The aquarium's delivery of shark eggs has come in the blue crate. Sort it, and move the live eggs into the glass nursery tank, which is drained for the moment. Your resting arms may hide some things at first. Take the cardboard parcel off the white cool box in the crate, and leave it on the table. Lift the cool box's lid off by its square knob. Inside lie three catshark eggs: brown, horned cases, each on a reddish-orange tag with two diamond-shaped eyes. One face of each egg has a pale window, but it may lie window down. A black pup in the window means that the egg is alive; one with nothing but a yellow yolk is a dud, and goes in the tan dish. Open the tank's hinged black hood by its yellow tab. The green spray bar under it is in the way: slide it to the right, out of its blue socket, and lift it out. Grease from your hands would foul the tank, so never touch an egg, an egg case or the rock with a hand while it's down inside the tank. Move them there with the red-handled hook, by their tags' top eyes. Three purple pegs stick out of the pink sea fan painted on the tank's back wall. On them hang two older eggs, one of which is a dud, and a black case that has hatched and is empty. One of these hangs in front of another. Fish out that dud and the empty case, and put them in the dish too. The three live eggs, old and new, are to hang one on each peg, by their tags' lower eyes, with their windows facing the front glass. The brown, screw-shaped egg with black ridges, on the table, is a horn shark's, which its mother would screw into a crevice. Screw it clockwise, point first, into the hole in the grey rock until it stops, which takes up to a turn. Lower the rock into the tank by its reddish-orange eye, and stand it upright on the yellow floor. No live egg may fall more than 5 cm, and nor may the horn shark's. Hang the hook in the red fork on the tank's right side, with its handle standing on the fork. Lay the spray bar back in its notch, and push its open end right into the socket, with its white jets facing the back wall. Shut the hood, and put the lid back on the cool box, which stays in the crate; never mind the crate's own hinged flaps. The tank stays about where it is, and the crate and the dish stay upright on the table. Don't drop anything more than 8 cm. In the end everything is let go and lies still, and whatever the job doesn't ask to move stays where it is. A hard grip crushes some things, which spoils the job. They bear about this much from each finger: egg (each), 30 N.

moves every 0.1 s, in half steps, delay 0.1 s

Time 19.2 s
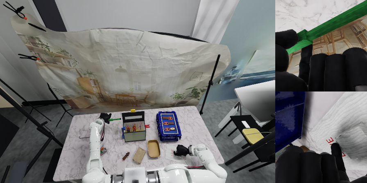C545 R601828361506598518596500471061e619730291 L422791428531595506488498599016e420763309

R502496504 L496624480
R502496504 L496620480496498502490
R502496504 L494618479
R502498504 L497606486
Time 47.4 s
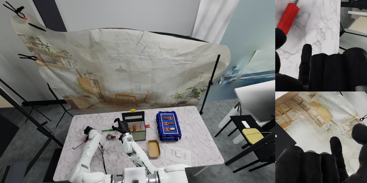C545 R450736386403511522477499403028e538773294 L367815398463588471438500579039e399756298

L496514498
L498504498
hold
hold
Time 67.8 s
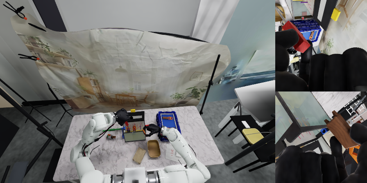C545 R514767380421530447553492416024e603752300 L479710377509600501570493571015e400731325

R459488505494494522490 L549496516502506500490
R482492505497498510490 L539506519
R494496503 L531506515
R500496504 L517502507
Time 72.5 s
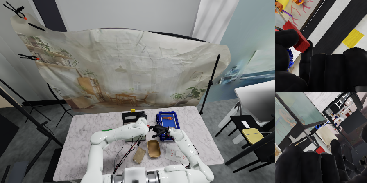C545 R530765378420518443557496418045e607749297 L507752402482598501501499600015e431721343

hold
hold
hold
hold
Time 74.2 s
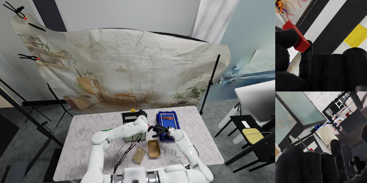C545 R529765378419518443557496418045e606749297 L507756410483599502501498600015e432722343

L495510463
L493506457
L465504467
L435504481
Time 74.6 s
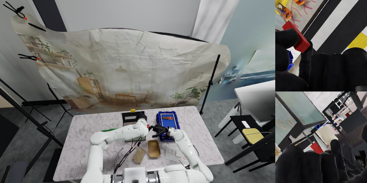C545 R529765378419518443557496418045e606749297 L506758403483598502501498600015e428722342

L415506489
L419502487
L419502487
L419502489
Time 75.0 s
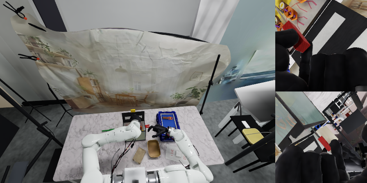C545 R529765378419518443557496418045e606749297 L491758400483598502501498600015e415723338

L427502490
L437502491
L454502492
L464502495
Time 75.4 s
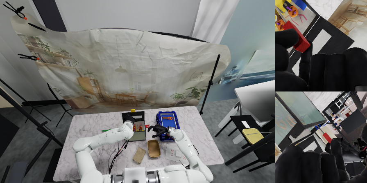C545 R529765378419518443557496418045e606749297 L478758398483598502501498600015e404723332

L482500497
L492500499
hold
hold
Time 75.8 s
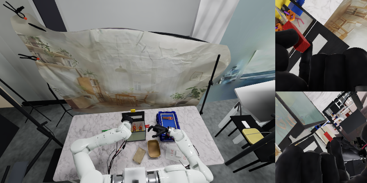C545 R529765378419518443557496418045e606749297 L474758398483598502501498600015e401723330

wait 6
L497502514
L494502530
L493500538
L495496536
L499490532
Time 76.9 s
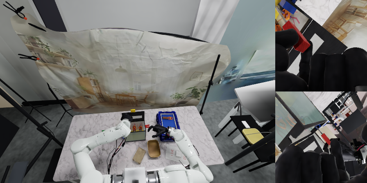C545 R529765378419518443557496418045e606749297 L473759403482598501501499600015e401723330

L502486528
L505480518
L503476510
L504474504
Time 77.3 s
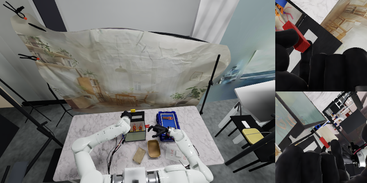C545 R529765378419518443557496418045e606749297 L472756408482598501501499600015e403722332

L504474498
L505482484
L508488473
L507494464
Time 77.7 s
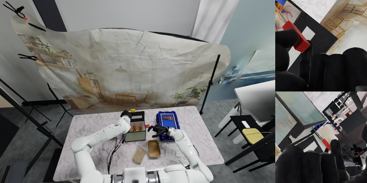C545 R529765378419518443557496418045e606750296 L473753406483598501501499600015e403721332

Re492510497 L505496462
Re492510497 L511486465500502498490
L517474469500504498490
L515432483502516500490
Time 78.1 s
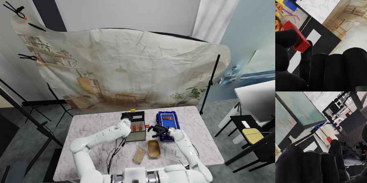C545 R529765378419518443557496418045e606751296 L475751399483599501502499600015e401719331

L515398493502528500490
L504374504504532498490
L495374508504532498490
L489374509504530498490
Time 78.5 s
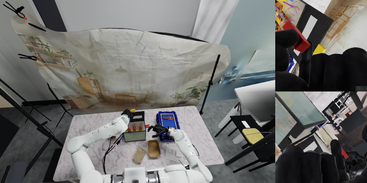C545 R529765378419518443557496418045e606751296 L477733396483599503523501597015e399713331

L491374507504532498490
L502388494504530498490
L512406481504528498490
L538446453504528498490e509492507
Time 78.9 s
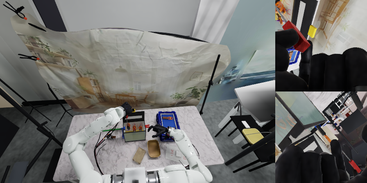C545 R530765378419518443557496418045e605751296 L477711395485599507545500589015e397705330

L560474429502528498490e513504511
L576498424500534500490
L578506434502534500490
Re492508497 L578516450500536498490
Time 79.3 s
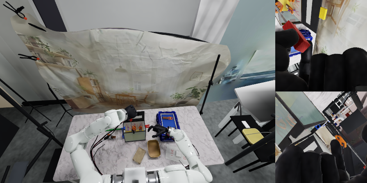C545 R529765378419518443557496418045e605751296 L488706382487599511562499578015e400705332

Re492510497 L580520460498540498490
L567522471498534500490
L556520477498528500490
R463522505508514495505 L544514482498522500490
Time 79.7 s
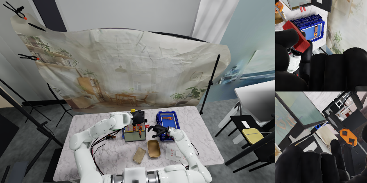C545 R529765378419518443557496418045e604753295 L502709375492599514580498560015e405707335

R425546508519528492505 L533512487498516500490
R440526495512518499500 L519506494500508500490
R481502492 L506504498
R502496502
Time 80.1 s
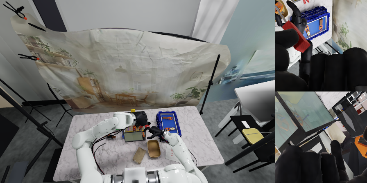C545 R520771379414525455546501411048e599758290 L508711373493599514585498552015e408708337

hold
hold
hold
hold
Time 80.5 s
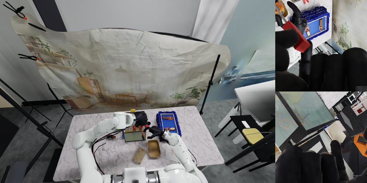C545 R520771379414525456546501411048e599758290 L508711373493599514585498552015e408708337

hold
hold
R488504495
R477506490
R467508483
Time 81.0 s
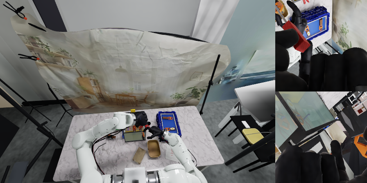C545 R519771379414525456545501411048e598759289 L508711373493599514585499552015e408708337

R461510481
R465510483498498500493
R473506486498498500493
R487502491500498500460
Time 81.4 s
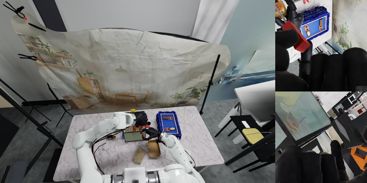C545 R513773376414525456546500411047e596761288 L508711373493599514585499552015e408708337

R494500496500498502460
R498502498500500500481
R498502500500500500481
R498502498500500500481
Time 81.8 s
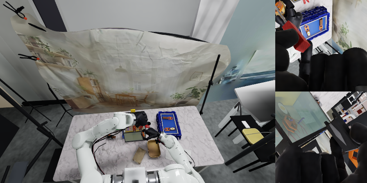C545 R512773375414525456546500411024e596761288 L508711373493599514585499552015e408708337

R498500498
R500498498
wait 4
L500508500
L500516500
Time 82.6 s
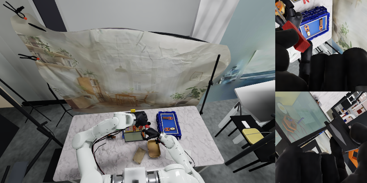C545 R511773375414525456546501411024e596761288 L508711373493599514585498552015e407709337

L491520493
L479520488
L465512483
L456504478
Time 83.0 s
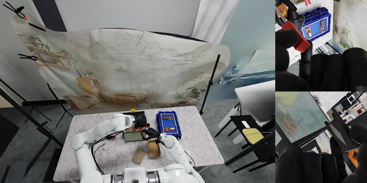C545 R511773375414525456546500411024e596761287 L505715371493599514586499552015e404711335

R506514500509502489490 L446500473
R514526499520506478490 L438502471
R524538498531510466490 L461500483
R528546496536512459490 L486500497
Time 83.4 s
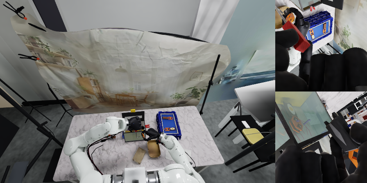C545 R513777375417540462544504410024e597760285 L496715366493599514586499552015e396712329

R528548496539506459490
R527544494543498463490
R527546494545494464490
R525548494545490464490
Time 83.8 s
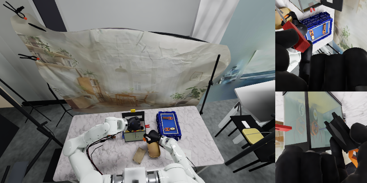C545 R520788375433572482545519413024e599759279 L495715366493599514585498552015e395712328

R525548494545482466490
R523548494543476467490
R525552494539474469490
R524550496539470469490
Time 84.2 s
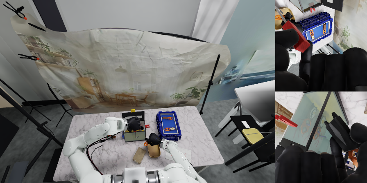C545 R525797374456590503563533429024e602756278 L495715366493599514585499552015e395712328

R524548498537464471490
R524548498533462471490
R526548500529458470490
R524546500525454470490
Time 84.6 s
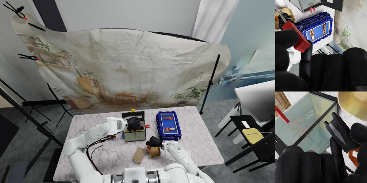C545 R530807373473595518585532459024e606751285 L495715366493599514585499552015e395712328

R522550504522460474490
R518554503520466478490
R510568501509482487490
R504576502
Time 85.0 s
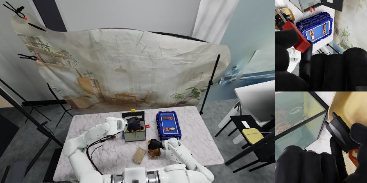C545 R534818373484595528597520487024e607750294 L495715366493599514585499552015e395712328

R498568498
R500552498
R498524502500500502516
R498508500500500500516
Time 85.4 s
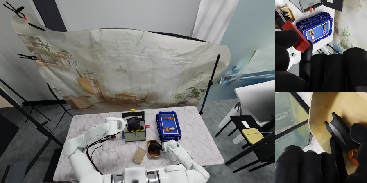C545 R535829373485595527597519488024e603754296 L495715366493599514585499552015e395712328

R498500502500500500511
hold
hold
hold
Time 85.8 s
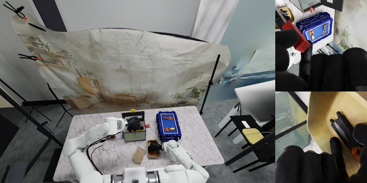C545 R534830373485595527597519488031e603753296 L495715366493599514585499552015e395712328

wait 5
R500472500
R500444500
R503412506
R505396510
R518394530496514504500
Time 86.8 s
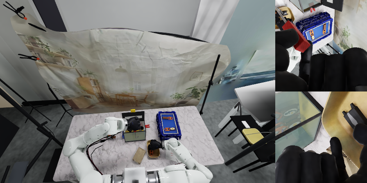C545 R534817373484595526597519488031e607749295 L495715366493599514585499552015e395712328

R528400544489526509500
R538408553489530509500
R539410557489530507500
R541422562489530507505
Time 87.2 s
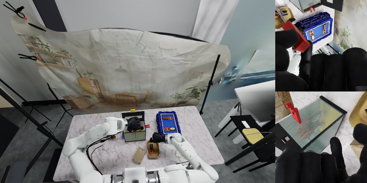C545 R540798382483596520592523468031e612743295 L495715366493599514585499552015e395712328

R543432566489530509505
R552446579487534509500
R559458591485538511500
R562476597485538511500
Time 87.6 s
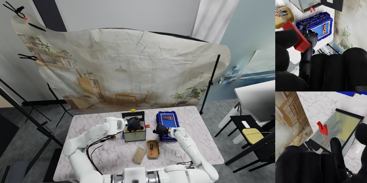C545 R549786396480597514580524446034e611743297 L495715366493599514585499552015e395712328

R564488600487538511500
R564494600485538511500
R566494600485538511500
R564492600485538513500e474490566
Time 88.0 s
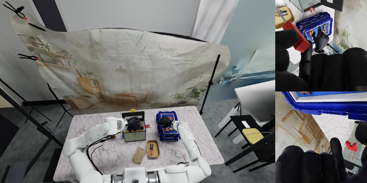C545 R561784415475597508561522424034e605747307 L495715366493599514585499552015e395712328

R564496598485538513500e474482570
R559500587485536509500
R550498578485536511500
R541496564481544514500
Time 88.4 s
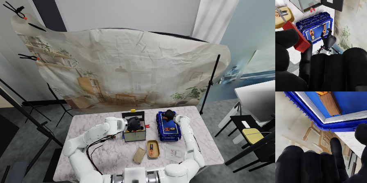C545 R573785433469595504537516408034e599746319 L495715366493599514585499552015e395712328

R536494555477552516500
R521494532481546514500
R509492515485540515500e490508501
R504504504491524509500e496506496
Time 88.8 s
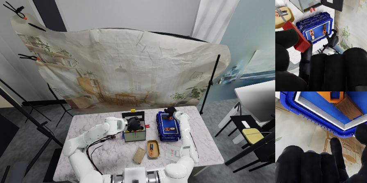C545 R578784442460592502503504400034e592746325 L495715366493599514585499552015e395712328

R502516502494510502500
R502514500
R502506498
hold
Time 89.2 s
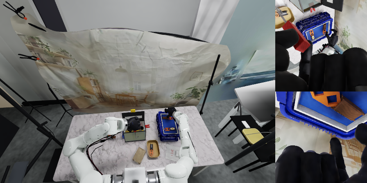C545 R578786443458591502495500400034e592747325 L495715366493599514585499552015e395712328

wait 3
R502516500500500496500
R504532500501500490500
R500556498497500484500
R496568498497500482500
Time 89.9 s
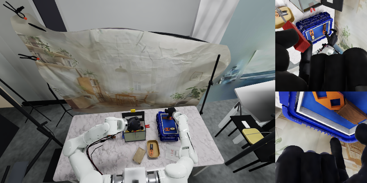C545 R580789443463593503494501400034e591748325 L495715366493599514585499552015e395712328

R494562498497500488500
R496552498497500494500
R492536499498500498493
R486520501500500500493
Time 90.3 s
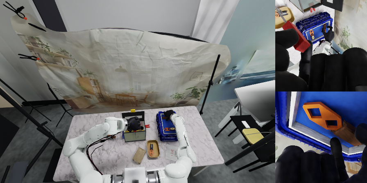C545 R579801443470595501494500400034e589749326 L495715366493599514585499552015e395712328

R490508501500500500468
R496506500500500500470
R498506500500500500480
R498506498500500500480
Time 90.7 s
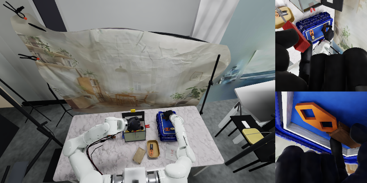C545 R578802443470595502494500400025e588750326 L495715366493599514585499552015e395712328

R498506498498500498480
R498506498
R498504498
R498504498
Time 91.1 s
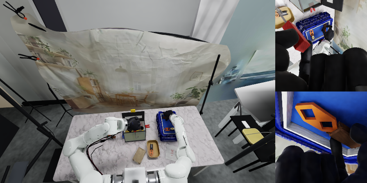C545 R578802444470595502494501400025e588749326 L495715366493599514585499552015e395712328

R498504498
R498504498
R498504498
R498504498
R498504498
R500476498
R500448498
R493422485510490497490
R486414471520484496490
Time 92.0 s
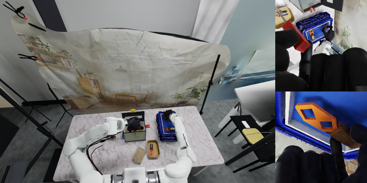C545 R577797442471596501495500400025e590749324 L495715366493599514585499552015e395712328

R469438435529472488490
R455454414538462483490
R448468403538456483490
R446470403538456483490
